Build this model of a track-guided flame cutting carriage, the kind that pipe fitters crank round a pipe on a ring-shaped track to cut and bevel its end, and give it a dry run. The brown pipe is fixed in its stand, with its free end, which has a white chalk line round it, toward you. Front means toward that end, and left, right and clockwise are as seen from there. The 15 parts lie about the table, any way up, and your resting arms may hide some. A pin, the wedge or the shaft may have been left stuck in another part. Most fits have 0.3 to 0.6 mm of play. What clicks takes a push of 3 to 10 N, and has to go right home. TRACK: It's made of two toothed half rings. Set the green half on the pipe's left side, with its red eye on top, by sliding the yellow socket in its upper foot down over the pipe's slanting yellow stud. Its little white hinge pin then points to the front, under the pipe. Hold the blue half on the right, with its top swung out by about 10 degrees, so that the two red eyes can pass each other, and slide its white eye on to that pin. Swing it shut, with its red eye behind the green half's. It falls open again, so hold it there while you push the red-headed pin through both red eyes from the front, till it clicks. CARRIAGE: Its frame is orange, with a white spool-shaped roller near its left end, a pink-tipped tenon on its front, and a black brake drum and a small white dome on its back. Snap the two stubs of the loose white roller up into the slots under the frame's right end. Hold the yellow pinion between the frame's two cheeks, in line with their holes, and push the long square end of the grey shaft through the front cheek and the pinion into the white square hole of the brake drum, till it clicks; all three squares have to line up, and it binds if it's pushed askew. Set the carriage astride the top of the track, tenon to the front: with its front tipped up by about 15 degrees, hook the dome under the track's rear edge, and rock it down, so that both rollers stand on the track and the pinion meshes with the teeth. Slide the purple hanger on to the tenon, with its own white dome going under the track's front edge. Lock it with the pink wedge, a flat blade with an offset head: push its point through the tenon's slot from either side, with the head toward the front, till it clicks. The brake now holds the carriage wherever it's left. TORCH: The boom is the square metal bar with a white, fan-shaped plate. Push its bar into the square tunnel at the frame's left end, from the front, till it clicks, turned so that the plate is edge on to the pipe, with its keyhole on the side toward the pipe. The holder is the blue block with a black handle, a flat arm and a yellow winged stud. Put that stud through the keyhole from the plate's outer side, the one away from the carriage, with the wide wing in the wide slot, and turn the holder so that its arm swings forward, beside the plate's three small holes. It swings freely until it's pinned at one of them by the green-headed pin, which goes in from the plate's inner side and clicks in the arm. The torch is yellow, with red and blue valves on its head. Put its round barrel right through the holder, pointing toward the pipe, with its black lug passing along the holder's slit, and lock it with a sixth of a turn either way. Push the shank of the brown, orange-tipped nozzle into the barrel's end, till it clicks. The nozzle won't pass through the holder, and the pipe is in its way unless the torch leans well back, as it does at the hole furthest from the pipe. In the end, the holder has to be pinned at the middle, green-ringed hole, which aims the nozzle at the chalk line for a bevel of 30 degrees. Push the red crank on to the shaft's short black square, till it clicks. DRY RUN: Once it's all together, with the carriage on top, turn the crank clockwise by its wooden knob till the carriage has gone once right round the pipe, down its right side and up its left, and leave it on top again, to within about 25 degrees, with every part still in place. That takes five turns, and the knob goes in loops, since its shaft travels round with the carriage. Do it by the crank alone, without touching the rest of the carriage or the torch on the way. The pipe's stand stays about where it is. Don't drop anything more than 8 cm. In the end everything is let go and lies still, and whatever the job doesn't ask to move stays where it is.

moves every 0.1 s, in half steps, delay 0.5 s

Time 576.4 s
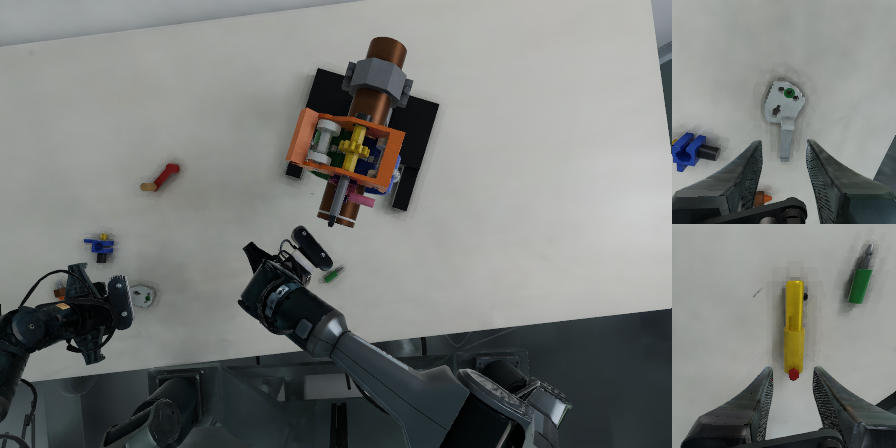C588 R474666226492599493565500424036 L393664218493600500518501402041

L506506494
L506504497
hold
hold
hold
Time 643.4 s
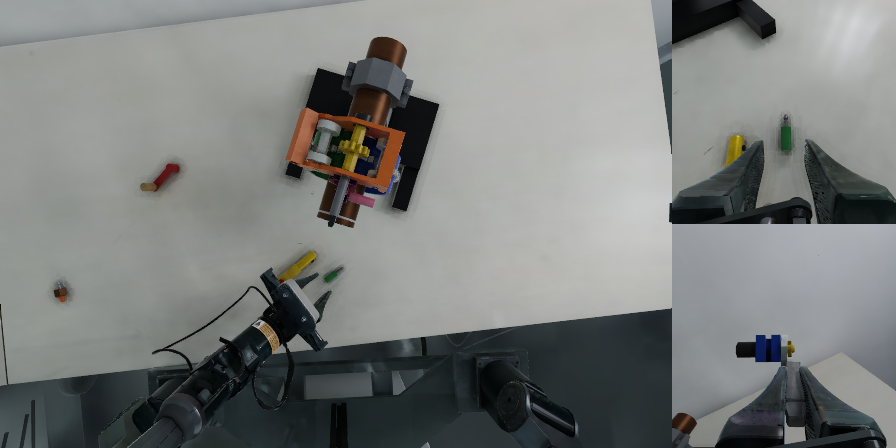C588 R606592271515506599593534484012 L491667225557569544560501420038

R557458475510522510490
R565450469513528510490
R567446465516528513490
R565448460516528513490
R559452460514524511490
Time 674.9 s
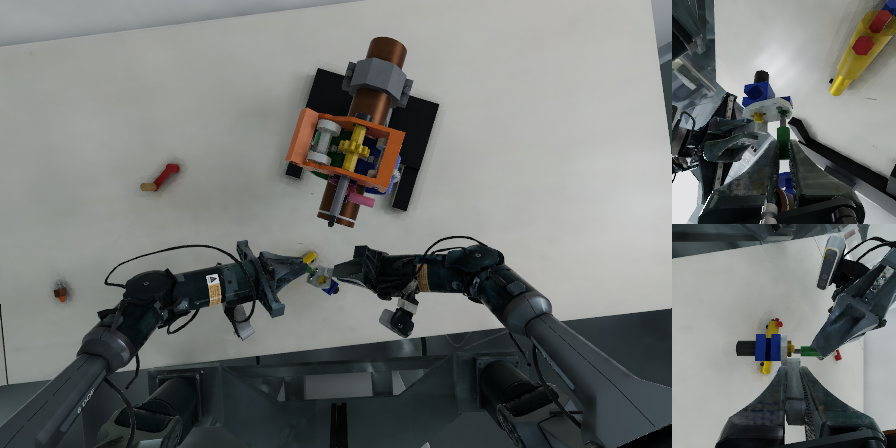C588 R497649232412547494456423546012 L486650236584553512451565558011

L501504493
L501502493
L501502493
L501500496
hold
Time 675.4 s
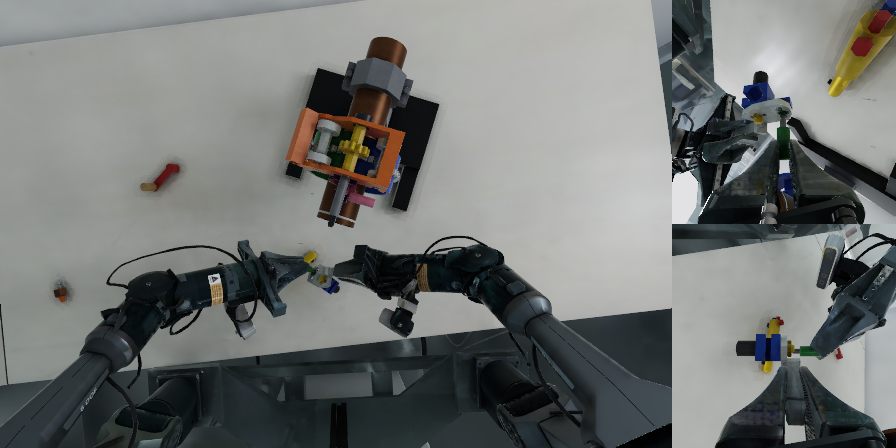C588 R498649232412548495455423546012 L486651236584553513451564558011

hold
hold
L501502499501500499506
L504506496
L507510493
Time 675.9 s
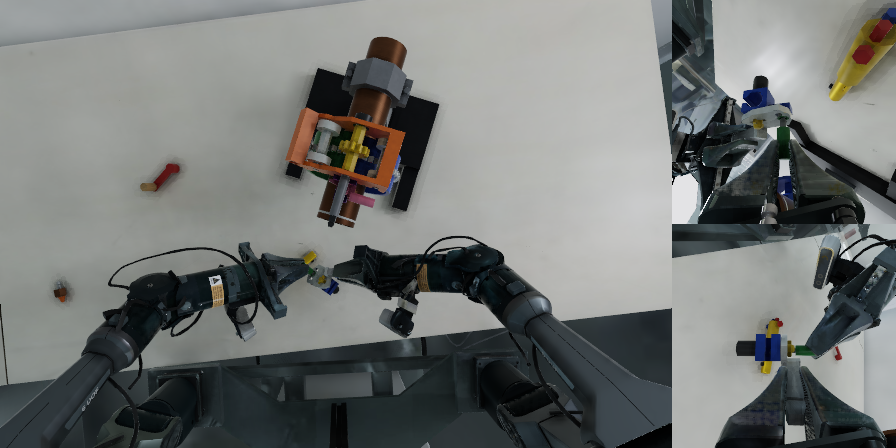C588 R497649232412547494456423546012 L486651235584553512451565558011

L507510493
L507510493
L507510493
L508510492
L508512492
L508512492
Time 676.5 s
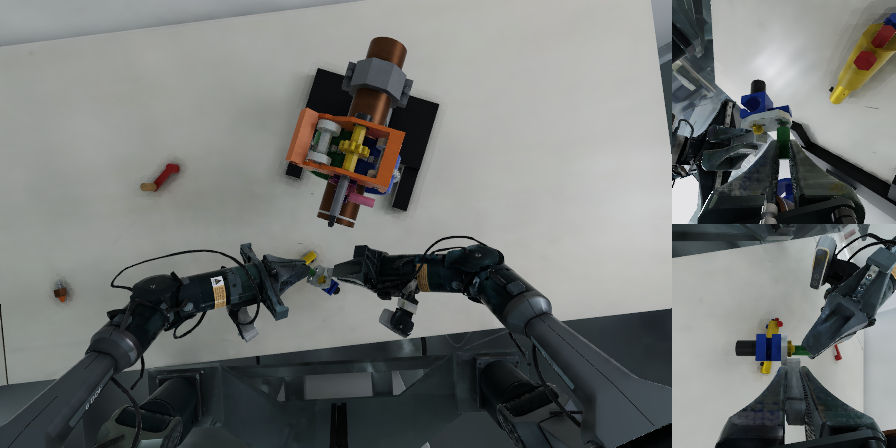C588 R497649232412547494456423546012 L487652234584553512451565559011

L508512489
R496496499 L509514486
R496494499 L510514484
R496494499 L509512486497504500500
R496492499 L506510486494504497500
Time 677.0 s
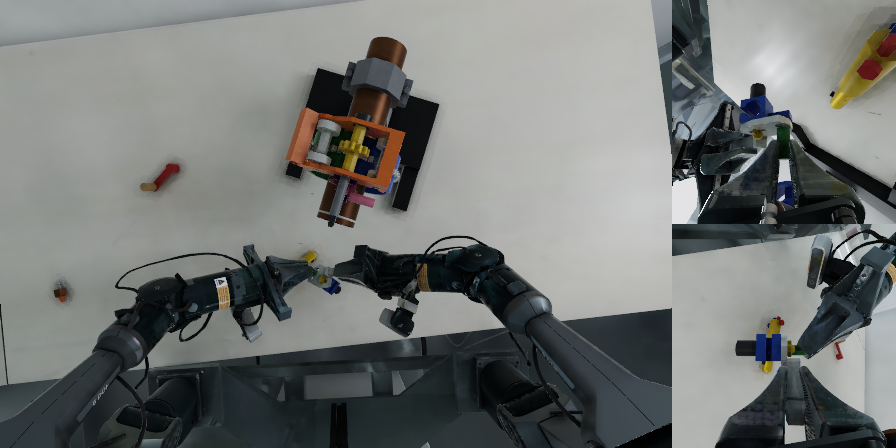C588 R498650232413548495455423546012 L488654234584552513451565558011

R496490499 L506508486496510499500
R494490500 L504506487497514500500
R494490500 L506506489500512503500
R494490500 L507506490503510506500
R494490500 L507506490503504506500
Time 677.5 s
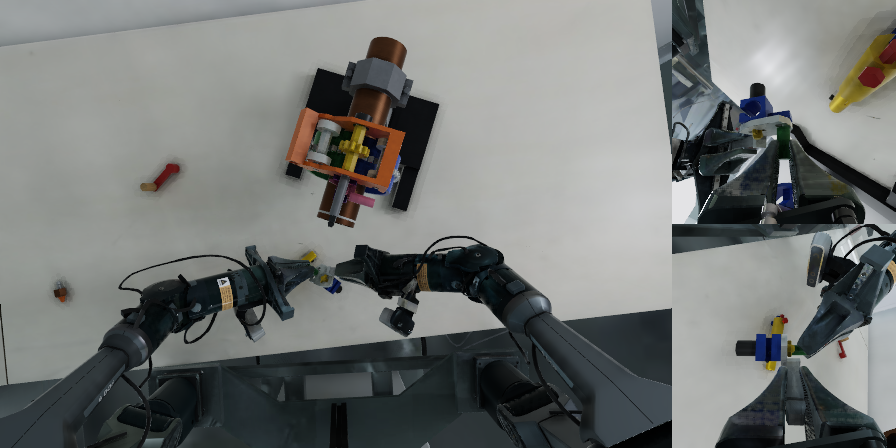C588 R498651232413550495454424546012 L488655234584552515450565558011

R496492499 L508504489501498507500
R496492499 L507506487500496506500
R496492499 L506506486497494503500
R496492499 L506506486
R496492499 L504506484496502499500
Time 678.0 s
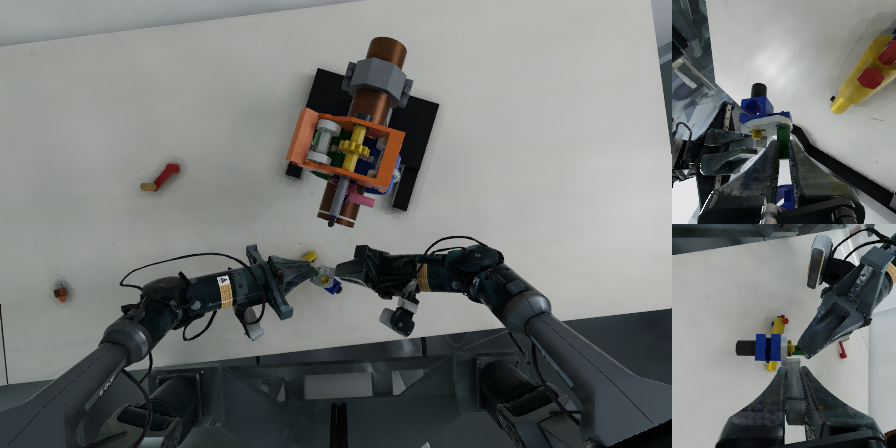C588 R498651232413550494454424546012 L488655234585551513452565559011

R496492499 L506506486497508500500
R496492499 L507506487500514500500
R496492499 L503500492499512501500
R496492499 L500494494500512503500
R496494499 L497490497499508501500
